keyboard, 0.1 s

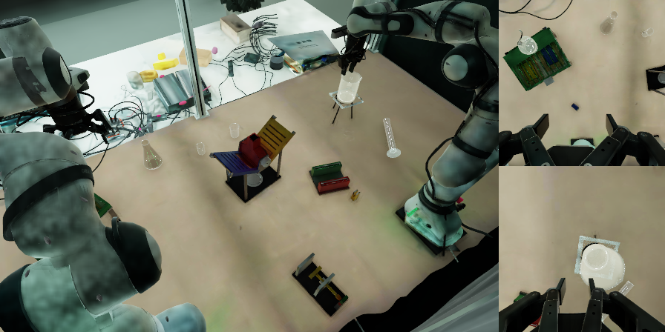R 430 849 1163, -1 100 -2, 87 2 50, 39. L -444 656 557, 3 100 -5, 89 0 46, 88. Camera 1154, 0 80 60, 100 0 0

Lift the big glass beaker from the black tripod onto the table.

-
